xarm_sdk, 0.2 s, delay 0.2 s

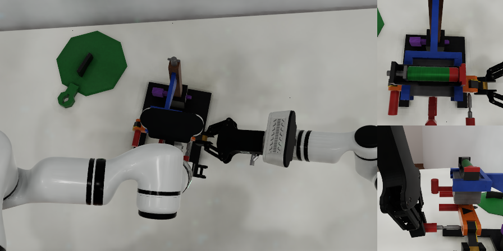R 365 -55 104, 26 86 -43, 96 -28 3, 12. L 302 -11 127, 20 -5 -98, -27 -96 0, 11. Camera 111 -3 1038, 29 -3 -96, -9 -100 0
right.set_servo_cartesian([364.8, -54.5, 103.8, 175.8, -64.5, 77.7])
right.set_gripper_position(164)
left.set_servo_cartesian([302.0, -11.3, 127.0, -179.8, -12.0, -15.5])
left.set_gripper_position(152)

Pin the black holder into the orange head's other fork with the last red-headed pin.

right.set_servo_cartesian([364.8, -54.5, 103.8, 176.0, -64.5, 77.4])
right.set_gripper_position(0)
left.set_servo_cartesian([309.8, -16.2, 127.7, -179.2, -11.9, -15.9])
left.set_gripper_position(0)
